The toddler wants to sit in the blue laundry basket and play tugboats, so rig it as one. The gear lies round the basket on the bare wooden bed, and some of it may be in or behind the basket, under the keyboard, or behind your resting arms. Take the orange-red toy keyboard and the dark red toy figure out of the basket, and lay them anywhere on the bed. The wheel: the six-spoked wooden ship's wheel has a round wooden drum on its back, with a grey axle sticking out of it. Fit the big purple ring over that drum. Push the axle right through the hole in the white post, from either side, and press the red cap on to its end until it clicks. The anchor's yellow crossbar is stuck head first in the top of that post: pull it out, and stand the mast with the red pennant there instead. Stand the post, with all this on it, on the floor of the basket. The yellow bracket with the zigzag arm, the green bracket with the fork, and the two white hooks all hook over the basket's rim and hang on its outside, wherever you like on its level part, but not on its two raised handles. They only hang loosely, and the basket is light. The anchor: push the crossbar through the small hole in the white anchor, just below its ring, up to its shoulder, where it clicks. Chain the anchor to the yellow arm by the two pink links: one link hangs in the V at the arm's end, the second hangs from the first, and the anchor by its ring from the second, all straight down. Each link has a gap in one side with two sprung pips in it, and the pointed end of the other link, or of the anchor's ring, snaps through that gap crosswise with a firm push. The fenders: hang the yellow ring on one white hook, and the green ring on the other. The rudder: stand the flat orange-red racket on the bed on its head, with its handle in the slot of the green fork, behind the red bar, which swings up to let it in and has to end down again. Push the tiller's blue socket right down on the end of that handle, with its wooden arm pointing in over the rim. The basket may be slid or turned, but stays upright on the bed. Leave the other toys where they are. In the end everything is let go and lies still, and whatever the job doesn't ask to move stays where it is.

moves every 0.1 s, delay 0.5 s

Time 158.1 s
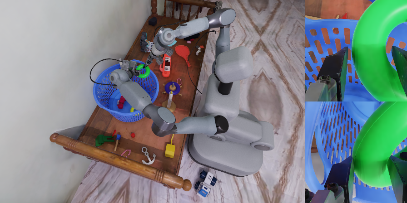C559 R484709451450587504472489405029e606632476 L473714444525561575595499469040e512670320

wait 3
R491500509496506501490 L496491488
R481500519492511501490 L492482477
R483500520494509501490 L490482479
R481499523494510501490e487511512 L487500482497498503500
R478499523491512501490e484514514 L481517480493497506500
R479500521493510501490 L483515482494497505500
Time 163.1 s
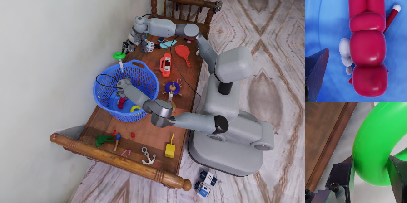C559 R438725499447585496418448475028e567664486 L437771418476592530594530481070e511671331

R501511499
R501511500
R501510501
R501510501
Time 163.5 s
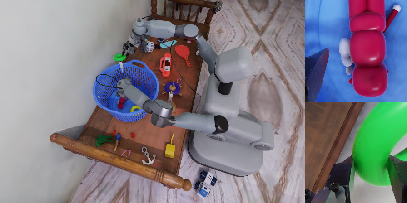C559 R439729498449586496417450476028e567665486 L437771418476592530594530482070e511671331

R501507501
R502504501
R501502502501500500514
R501501502501500500511
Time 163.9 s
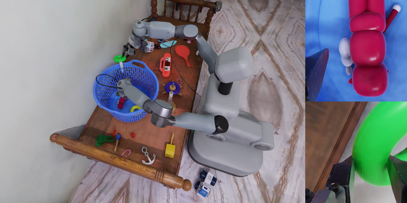C559 R439732497449586496417450476028e567665486 L437771418476592530594530482070e511671331

R501501501500500500509
R501501502
R501501501
R500501500
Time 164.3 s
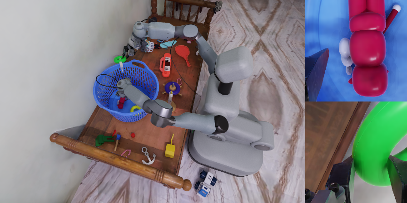C559 R439733497449586496417450476028e567665487 L437771418476592530594530482070e511671331

hold
hold
hold
hold
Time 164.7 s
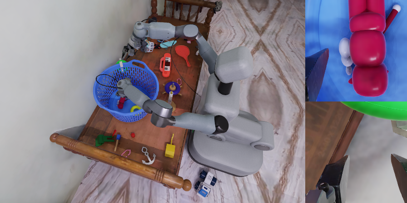C559 R439733497449586496417450476037e567665487 L437771418476592530594530482070e511671331

hold
hold
L496512502501500499500
L493524505
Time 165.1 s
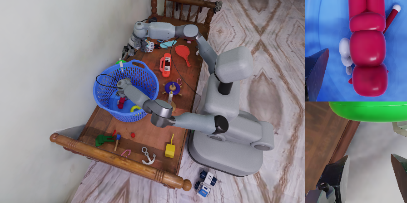C559 R439733498449586496417449476037e567665487 L437771418476592530594530482070e511671332

L492530506
L494526507
L493521505501500499500
L496513502
L497510502
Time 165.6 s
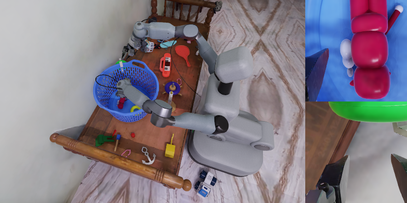C559 R439733497449586496417450476037e567665487 L435775419477592531594530482070e510674333

L497510504
L498511504
L498509503
L498508503
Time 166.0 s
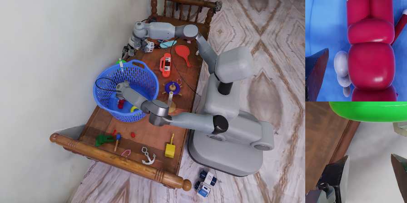C559 R439733498449586497417450476037e567665487 L434783421478592531594529482070e508680336

L498508503
L498508503
L498508503e497511500
L499505502e498509498
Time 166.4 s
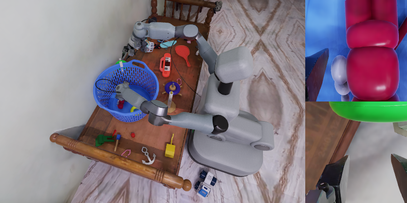C559 R439733498449586497417450476037e567665487 L433786422478592531594529482070e507682338

L501503501
L499500499500499500460
L499501499500499500460
L500501500500500500460
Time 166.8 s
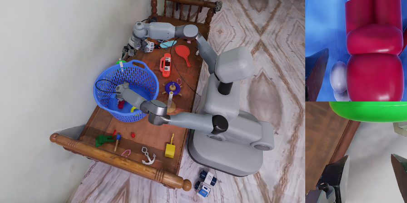C559 R439733498449586497417450476037e567665487 L432789423477592531594529482070e506684339

L500501500500500500460
L500501500500500500460
L501501500500500500460
hold
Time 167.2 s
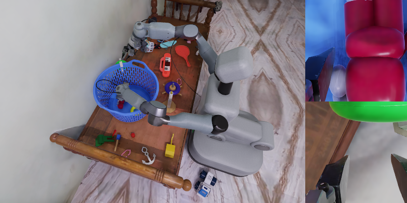C559 R439733498449586497417450476037e567665487 L432789423477592531594529482045e506686339

hold
hold
hold
R511486502 L501482499
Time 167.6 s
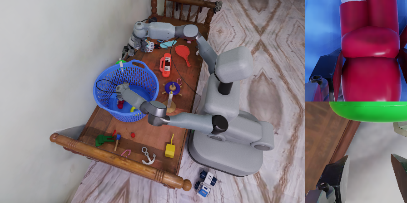C559 R439733498449586497417450476037e567665487 L432789423477592531594529483045e506686339

R522471503501501499500 L501463499
R529475508502503499500 L502455497499502500490
R532492508502504498500 L508460494497503499490
R536503511502504496500 L510465491496503499490
R523501505501502498500 L505478494
R521503506502503498500 L507479493497502500490
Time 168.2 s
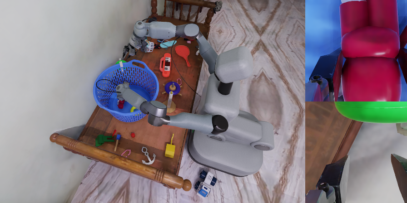C559 R444728499450587498416451476037e571662488 L433783423478593531594528482045e507682338

R529507510503504497500 L514476488495504498490
R535508513503505496500 L514466489495504499490
R522505507501503498500 L507478493497502500490
R521505505502503498500 L509480493497503499490
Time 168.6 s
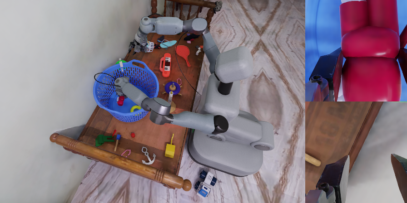C559 R455726502452588502414454479037e581656492 L436770421481594528594526478045e510673336

R529506510503505497500 L514476488495504498490
R535507512503505496500 L514467489495505499490
R522505507501503498500 L508478494497503500490
R521505507501503498500e516502508 L508480493497503500490
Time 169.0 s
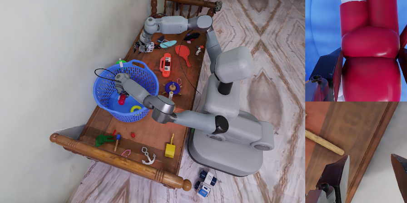C559 R467729507457590509410459484037e590654495 L442760416485596522594521472045e514665335

R528506511503504497500 L514476487495504499490e508487494
R533507511503505497500 L515468487495505500490e511483493
R521505505502503498500 L509479494498503500490
R522505506501503498500 L509480491498504501490
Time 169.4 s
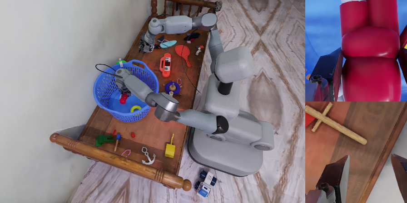C559 R476731511461591514408462487037e596652497 L447751412488598518593518466045e517660334

R529506510502504498500 L513477485496506501490
R535508513503505497500 L514469483496506502490
R522506506502503497500 L509481489498504501490
R521505506502503498500 L509483487498505502490
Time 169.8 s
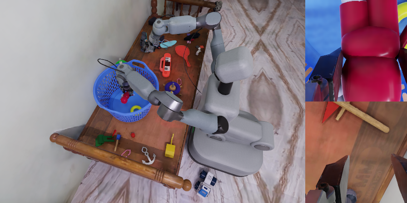C559 R488734515466592520406467492037e604652500 L453742407491599512590514460045e521654332

R528505510502505498500 L513480481497507504490e520480486
R534508512502505497500 L515472479497508505490e526476483
R521505507502503498500 L510482486498505503490
R522505506502503498500 L511487484499506503490
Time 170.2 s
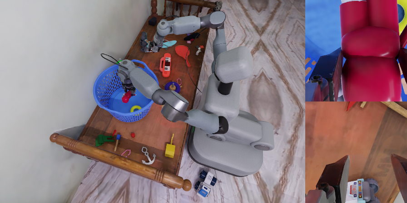C559 R498736519470592524405470496037e610652501 L458733403490599509588513453045e526648329

R529506510503504497500 L515485478499509504490
R534508512502505496500 L518479475500510505490
R521505506501503498500 L512487486500507503490e522486485
R520505507502504498500 L514492485501507501490e522489483
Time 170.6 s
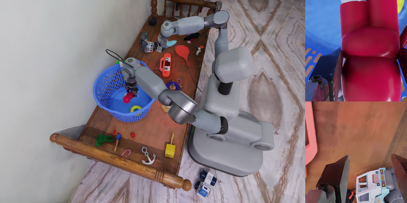C559 R509739523475592529404474501037e617652502 L463725396486599507582515445045e533642322

R528506510503505497500 L519493477502508501490
R534508511503505497500 L523490473504509501490
R521505506501503499500 L516494484502507501490
R521506506501503498500e510494495 L517498485503507500490e518499479
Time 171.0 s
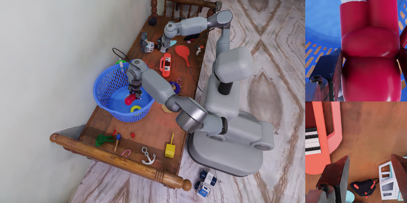C559 R520741528482592534403478507037e623653503 L470719387482598509573519435045e541638310

R528506510503505497500e512492493 L523501480505509498490e521503470
R534507512503505496500 L525501474505509497490
R521505507501503498500 L517501485503505498490
R521506507501503499500 L516507487503505499490
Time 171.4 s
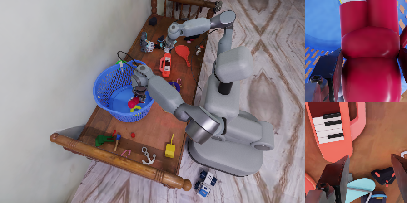C559 R530743532486592538402481511037e628653503 L476717380482597514567522429045e548638300

R528506510503504498500e512492492 L521513483504508498490e515511475
R534509511503506496500e511490489 L524517479504509496490e517513472
R522504507502504497500 L515510487502505498490
R522505507502503498500 L513514489501504499490
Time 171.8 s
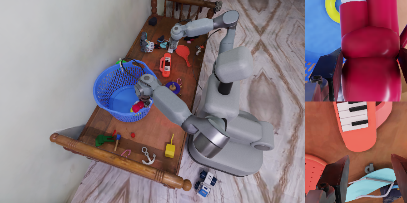C559 R541746536493591541403485517037e633652501 L485717372488597521559525423045e555641288

R528506510503504498500 L516521487502506498490
R533509511502505497500e510492491 L520527484502506496490
R520506506501503498500e503490491 L513516491501504498490e509503492
R522504508502503498500 L511518493501504499490e508500496
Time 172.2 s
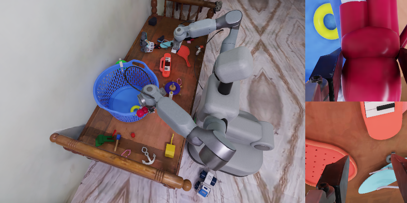C559 R552748540499589545403488522037e637650499 L493723366493596527552526419045e559646279

R529506510503505497500 L512525490501505499490
R534508512503506496500 L516532487501506497490
R520505507502503498500 L511519493501504498490
R520505507502503498500 L509519495501503498490
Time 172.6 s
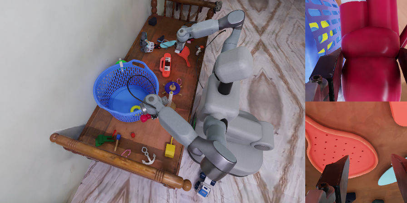C559 R562750544505588548404490527037e641649497 L499731361499596530547527416045e561652272

R527505510503504497500e504493492 L510526494501505498490e499510493
R534507512503505497500e504493492 L514533492501506497490e497514492
R521505507502504498500 L510522494501504498490
R521505507502504498500 L508522496501504497490
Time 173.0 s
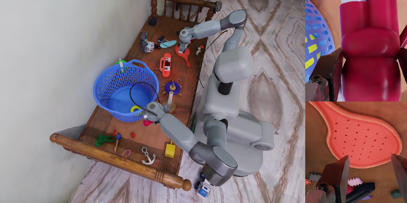C559 R573753548512586550406493533037e643647495 L504741358503595531542527413045e562656268

R528506510502504497500 L507529496501505498490
R534508512503505497500 L511536495501506497490
R521505507502503498500 L509523498501504497490
R521505507502503498500 L507523498501504497490
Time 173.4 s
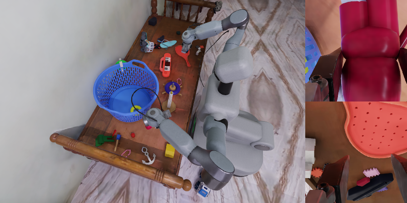C559 R584755552518583552408495539037e645645493 L508751355507595532537527411045e561661265

R527506511503505497500 L506530497502505498490e489523493
R532507511502505497500e497496497 L508533497502505497490e489526493
R521505508502503498500e496495496 L506522500501504498490
R518503506502503498500 L503517500501502499490
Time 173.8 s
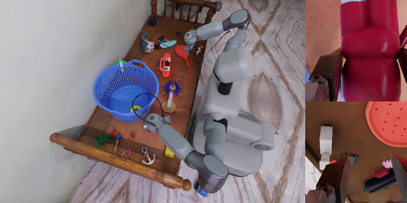C559 R594758556524581554410498544038e646645492 L511762354512594532531527409045e558667263

R516504505501503498500 L502518499501502499490
R516504506501503498500 L503518499
R512503506 L501514499
R510503504501501499500 L500510499500501500490e496511498
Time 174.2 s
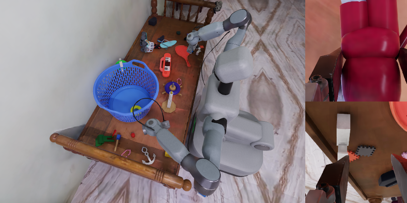C559 R605760561530578555413499549038e645644491 L513773353517593533525528408045e555673261

R507502503 L499509499e496511498
R506502503501501500500 L499508500
R506502503e493496499 L499507500
R506503503501501500500e492496499 L499507499500500499490
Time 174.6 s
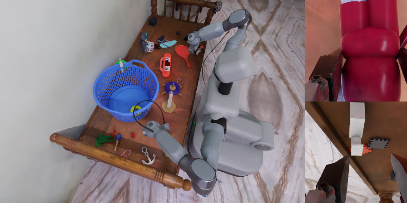C559 R611761563534576555415501552038e645643491 L514780353518592533524529407045e552676261

R508501503501501498500 L500507499
R504501501 L498505499e498506499
L499502500e500506498
L498500500
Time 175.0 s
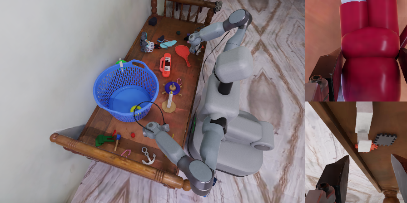C559 R614762564535576555415500553038e644643490 L514783353518593533523529407045e551678261

L498500499
hold
hold
hold
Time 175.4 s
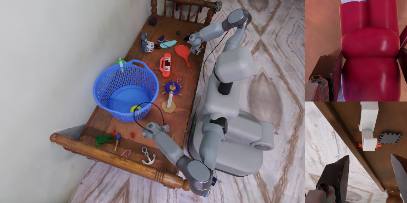C559 R616762564537575555416501554038e643642490 L515785353519592533523529407045e550679261

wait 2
L500503500
L500506500
L500507500
L499507500
L499507500
L500507500
L500504500500501500514
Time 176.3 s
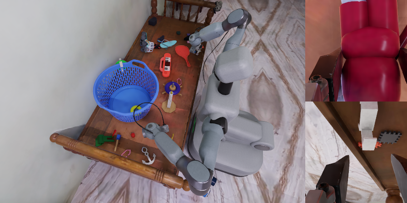C559 R616762564537575556416501554038e643642490 L514786353519592533523529407045e550680261

L500502500500501500512e500504499
L499500500500500500510e501504498
hold
hold
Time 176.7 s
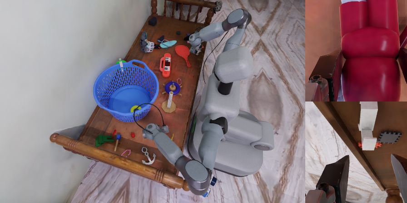C559 R616762564537575556416501554038e643642490 L514789352519592533523529407045e549681261

hold
hold
hold
hold
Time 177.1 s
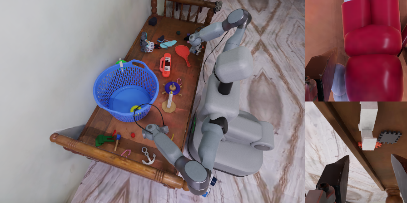C559 R616762564537575556416501554038e642643491 L514790352520592533522529407056e549682261

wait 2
R506507510500504500500
R511514519500507500500
R514518522500506500500
R513516519501505500500
R511513515501504500500
R506507509e493502504
R506506507e493500502
R506507506
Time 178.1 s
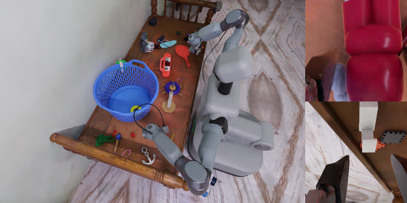C559 R619768571540574553420501560038e641646495 L514790352520592533522529407056e549682261

R507508505
R505507504
R504506504
R504506504
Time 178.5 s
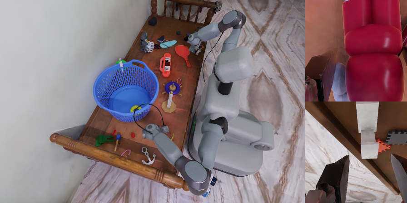C559 R621771575541574553421500562038e640649498 L514790352520592533522529407056e549682261

R504506504e493500502
R504506504e492500502
R504503502
R502501500
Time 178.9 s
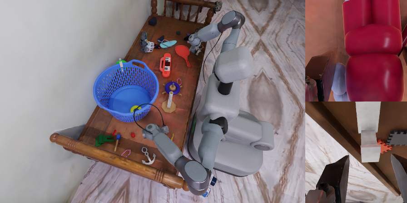C559 R623774577542574553421500562038e638651499 L514790352520592533522529407056e549682261

R501501499499500500463
R501501499499500500463
R501500500500501500475
R501500500500501500485
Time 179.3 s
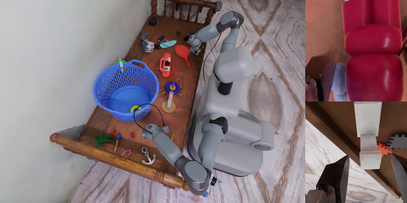C559 R624775578542574553421500562038e637651500 L514790352520592533522529407056e549682261

R500500500500500500485
R500501499500500500485
hold
hold
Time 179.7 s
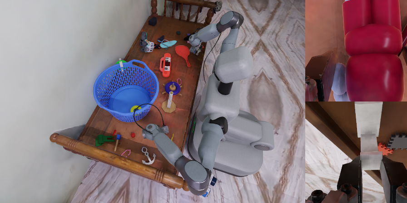C559 R624775578542574552422501562016e637651500 L514790352520592533522529407056e549682261

hold
hold
hold
hold
R499481499 L496483494
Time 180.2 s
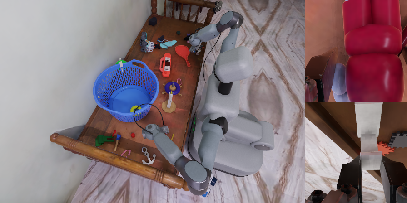C559 R624775578542574552422501562016e638649498 L515789352520592533523528407056e550682260

R498462498499500501490 L492466488500500501500
R490461492498501503490 L486470492498500507500
R483475482497502504490 L487483496496500511500
R478481477496501505490 L493488498495502511500e508506494
R486487487497500504490 L497493500497502506500
R485490486497500504490e500491490 L493496502498501507491
R481491478496502505490e499491489 L487498500495501510491
R476488476496501505490 L487496502495501511494
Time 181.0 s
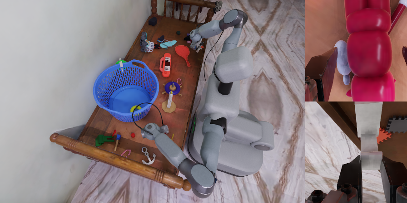C559 R621763574541577549423500564016e639644493 L510780348513595530521527406056e554683257

R484492484497500503490 L493498502497501507500
R483492484497500504490 L491499501497502506500
R479490478495502505490 L482497500495501509500
R475488476495502506490 L480497501494501510500
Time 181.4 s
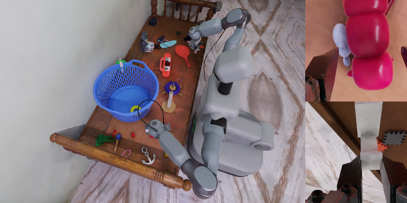C559 R614759566536583544424499565016e641640489 L506778348502597524518523404049e555683257

R483491486497501504490 L489499501496501507500
R484491485497500504490 L488499501496501507500
R480490479496501505490 L481498500495501509500
R475488476496501506490e502494491 L478497501494502510500
